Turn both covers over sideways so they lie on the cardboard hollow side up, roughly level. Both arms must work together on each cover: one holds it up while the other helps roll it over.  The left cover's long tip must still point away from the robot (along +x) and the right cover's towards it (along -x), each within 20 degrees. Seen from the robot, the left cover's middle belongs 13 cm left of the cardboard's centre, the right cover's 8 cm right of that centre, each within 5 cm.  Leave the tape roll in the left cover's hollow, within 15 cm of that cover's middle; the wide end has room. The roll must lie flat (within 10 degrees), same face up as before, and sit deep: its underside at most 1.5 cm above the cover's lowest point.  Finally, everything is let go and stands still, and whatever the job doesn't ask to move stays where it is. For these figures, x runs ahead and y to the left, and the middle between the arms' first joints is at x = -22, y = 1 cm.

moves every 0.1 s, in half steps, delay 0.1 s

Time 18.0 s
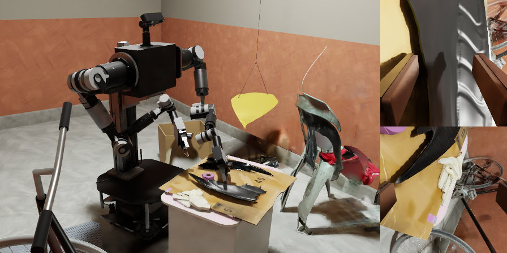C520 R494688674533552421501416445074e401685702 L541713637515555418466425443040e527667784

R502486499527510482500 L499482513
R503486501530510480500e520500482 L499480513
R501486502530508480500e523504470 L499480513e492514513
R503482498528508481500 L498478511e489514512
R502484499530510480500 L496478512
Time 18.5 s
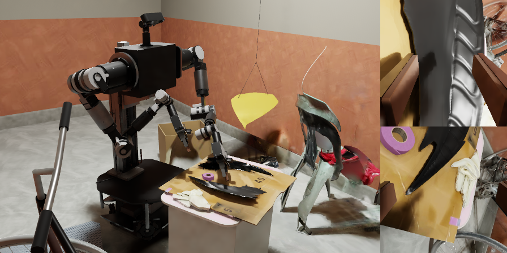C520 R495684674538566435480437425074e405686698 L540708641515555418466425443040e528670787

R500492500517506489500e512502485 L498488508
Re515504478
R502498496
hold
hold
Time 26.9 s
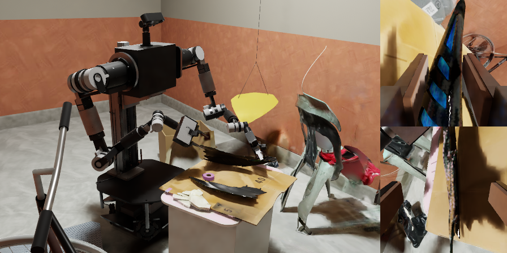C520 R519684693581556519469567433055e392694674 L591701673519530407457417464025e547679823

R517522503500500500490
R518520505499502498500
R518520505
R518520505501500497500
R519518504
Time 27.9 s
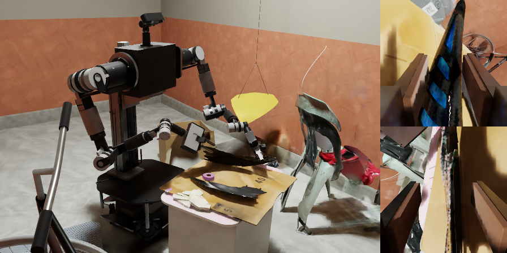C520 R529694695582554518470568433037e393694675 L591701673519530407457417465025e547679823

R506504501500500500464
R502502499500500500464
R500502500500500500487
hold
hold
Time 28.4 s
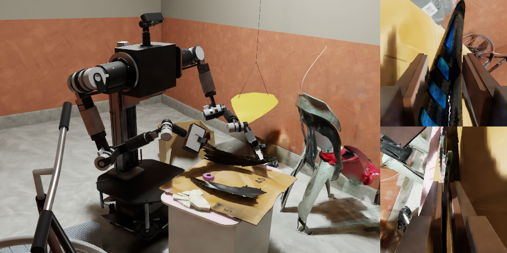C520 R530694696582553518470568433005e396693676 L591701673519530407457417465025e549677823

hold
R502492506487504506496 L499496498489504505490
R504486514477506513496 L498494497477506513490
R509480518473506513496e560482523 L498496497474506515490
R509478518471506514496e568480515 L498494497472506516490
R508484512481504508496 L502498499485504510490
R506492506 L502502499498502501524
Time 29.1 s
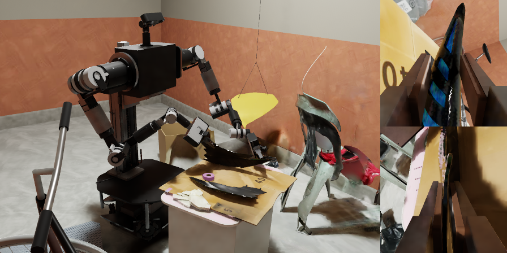C520 R531691699576565501459548422005e406690681 L590699672512510401466407486021e558672826

Re505500489 L500500500500500500525
Re504500488 L500500500500500500513
hold
hold
hold
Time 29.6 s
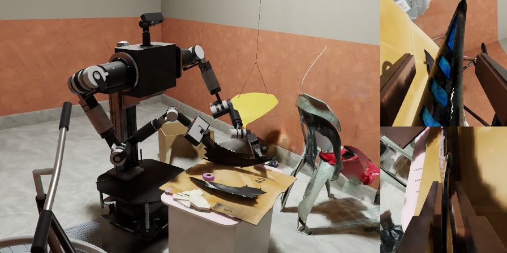C520 R532691700576565500459547422005e409689680 L590699672511510401466407487045e559672827

R500500500499498503496 L502498511
R503498501498498504496 L503496522
R509494499492500506496 L498496526506500498500
R509494499489498509496e548486471 L497496524513500498500
R513492498489498512496e561482462 L494494523522500497500
R517490496484498513496 L491492523530502495500
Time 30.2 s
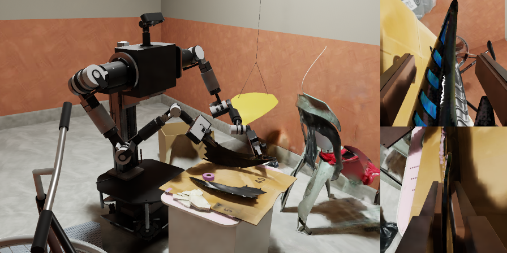C520 R533690699571570496457540419005e415687678 L590698677511519402465409479045e559673831

R519488500484496513496 L490486521530502495500
R519490500484496515496e569466481 L490486518530500495500
R519490500482496517496e572460474 L487484516530500495505
R519488497481496515496 L485484514530502495505
R518490498483498514496 L484484513530502495500
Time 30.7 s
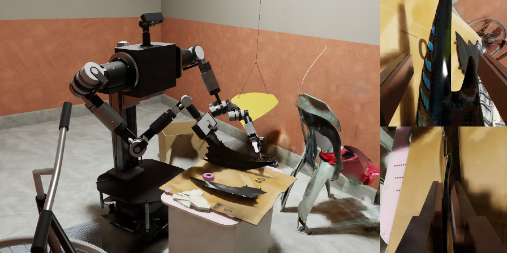C520 R538689699561578486455520413005e432678674 L587697683512548413461422452049e559673830

R517492501485498514496e558458486 L484482513530502495500
R516492502489496512496e554460476 L482482509530502495500
R513492498489498509496 L483482507532502494500
R506496498491500508496 L481482503532502494500e499476436
R504496499493498504496e524478482 L479482502530502495500e484482429
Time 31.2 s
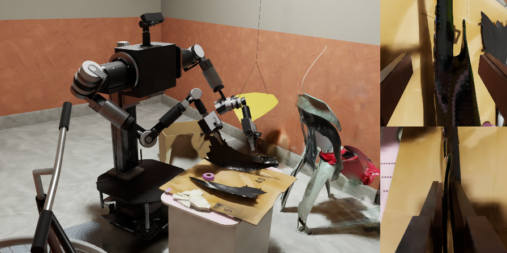C520 R542687699551583477455503411005e445669672 L582693688514574435456446428049e566662818

Re520484472 L476484499528502496505
R502498496 L477486498528502496505
L486490497517500496500
L489490495514500496500e474494453
Re513488477 L484494498522502497500e466488438
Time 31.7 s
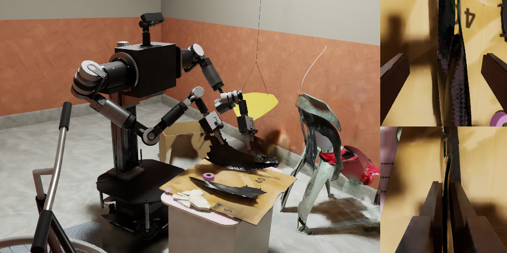C520 R542687699551583476456502410005e448666669 L577691688518587454454466418054e564655802

Re516486473 L482492495521502498500
R499498496 L487492494517500496500
L488494493517500496500
L488494493517502496500
L489494495513502498500e480482463
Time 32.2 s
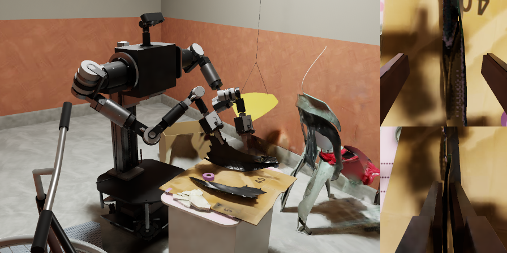C520 R542687699551583476456501410005e449665667 L574690688519593469453481414054e559650790

Re512488478 L491496494513500498505e479484464
Re512488478 L490496492512500497505
L491494494511502498500
L492498496509502499500
L495498496509500499500
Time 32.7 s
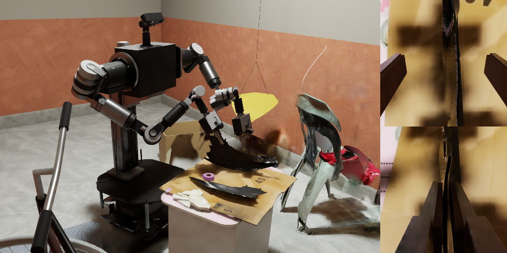C520 R542687699551583476456501410005e450664665 L571689686521596481452493413059e555644781

L495498496509500499500
L495498496506502498500
L496498498506502498500
L498498497
Re507492488 L497498495504500499500
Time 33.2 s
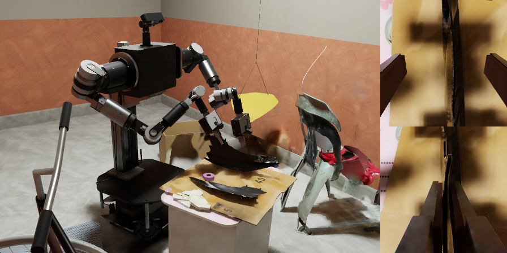C520 R542687699551583476456501410005e451663664 L570688686522597487452499413059e553639776

Re507492488 L496500498506500498500
L496498498506500498500
L496498498506500498500
L497498495506502498500
L497500495507502500500
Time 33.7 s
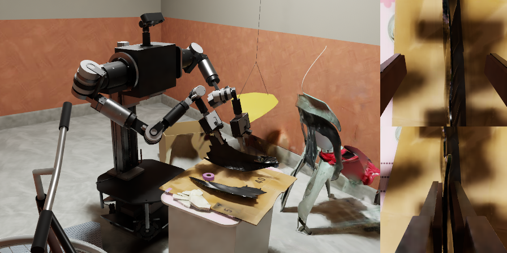C520 R542687699551583476456501410005e451663663 L569688685523597492452504413059e551636773

L496498498506500498500
L496498498506500498500
L498500497
hold
hold
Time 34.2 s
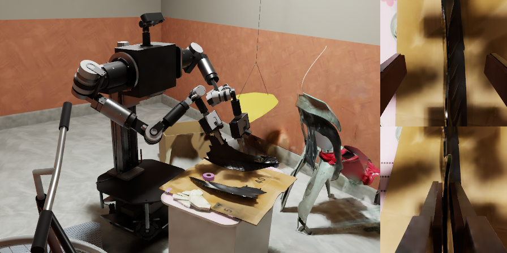C520 R542687699551583476456501410005e451663663 L568688685523597497452509413059e549633769

hold
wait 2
L494510502502500499476
L489520505502500499476
L488524508500500500492
L488524508
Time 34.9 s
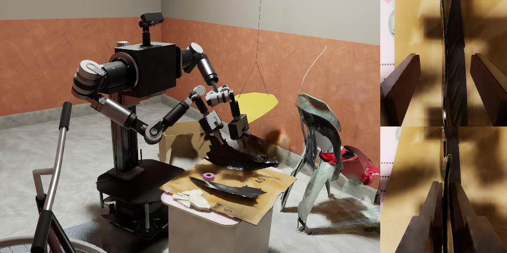C520 R542687699551583476456501410005e451663663 L567692685524597497451510413037e548635770

L488526508
L492520506
L499520503
L506524501
L507526500e487516502
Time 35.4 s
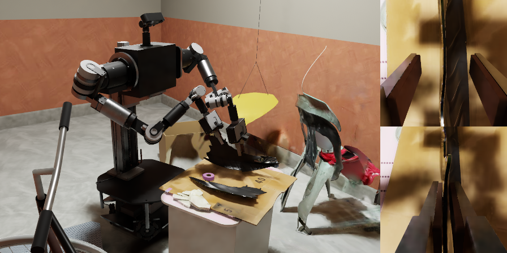C520 R542687699551583476456501410005e451663663 L565698686524597497451509413036e547639771

L504520499e486514500
L498510501501500502464
L499502503501500502464
L500500500500500500488
L499500498500500500495
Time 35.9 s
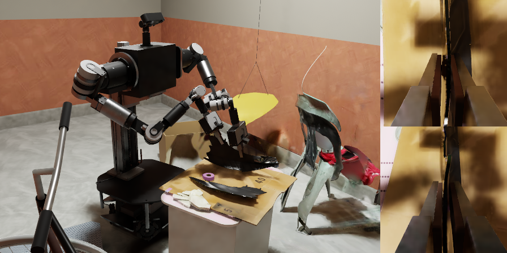C520 R542687699551583476456501410005e452662663 L566700687523597498451510413006e546641772

L500500500500500500495
L500498500500500500495
R501500497493502504496 L497498492491500504495
R499500496484502508496 L494498487483502507495
R499498498481500508496 L492500488484502508495
R499498496483500507496 L492500488482500509495
R501498497491500504518 L496500493489500505495
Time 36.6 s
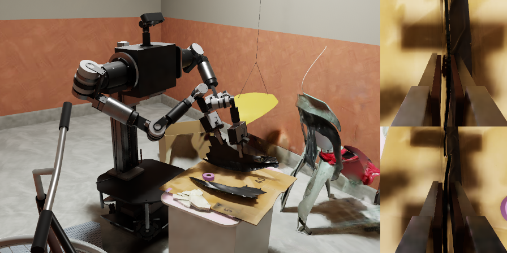C520 R541687698546582466455489411005e455659666 L565700684519597486450497413006e548645776

R501500502498500501518
R500500500500500500507
hold
hold
hold
R496490505500500500540 L500504500
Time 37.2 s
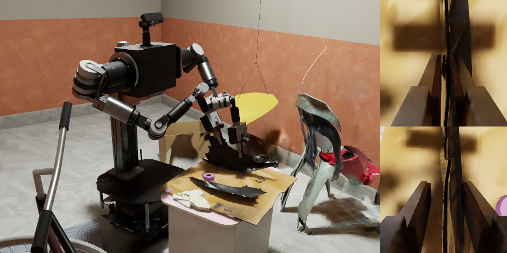C520 R542687698545582464455486412022e456657667 L565700683517597483450494413006e548647778

R493478507500500500540 L500508500
R493474507500500500529 L501510502
R493474507500500500513 L501510502
R497484507e497502514 L500506500
R499484506e497502514 L502508499487502509495
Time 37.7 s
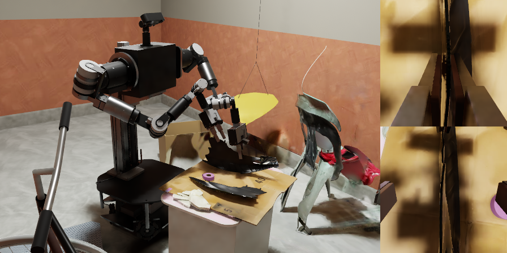C520 R540681699545582464455486412074e457656668 L565702683517597483450494413006e549649779

R496480505 L503514498472502516495
R492484496 L507520503471502517495
R490490488 L506520501472502519495
R486496483501494502500 L507520500472502519495
R483502482501486502500 L506520501471502517495e513540568
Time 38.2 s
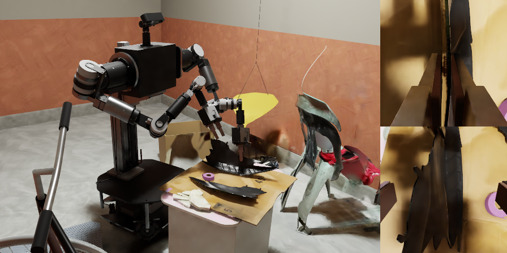C520 R538678698545582465456486411074e456656667 L565705682502591458451464420006e551660793

R483504482503484501500 L504520499471502517495e511538567
R483502482504486502500 L506520501471502517495
R482502480502486503500 L504520499472502519495
R482502480502484503500e481520474 L503522498472502519495
R483502482502486503500e480520477 L503520498471502517495
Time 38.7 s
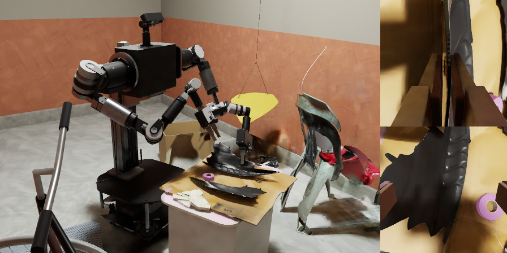C520 R533678693548584474471487405074e453660658 L566710680486573433458435437006e552670809

R483504482504486502500 L503520498471502517495
R483502482504484502500 L503522501483500511495
R482502480502486503500 L502522503
R482502480502486503500 L500510500501500502514
R482502480502484503500 L500502500501500502513
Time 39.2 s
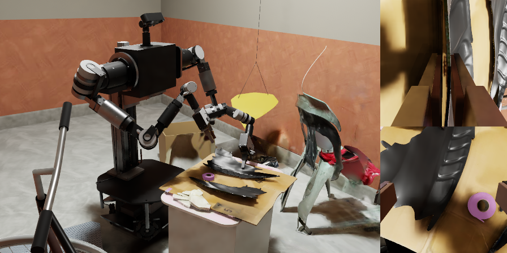C520 R528678689549586483485489402074e448664650 L567715680479560423464422449010e549675816

R483502482502486503500 L502500503500500500518
R483504482504486502500 L502500506500500500513
R486502485503488501500 L504500514500500500512
R490502488501492502500 L506500520500500500508
R492502491501494502500e490508499 L506500520
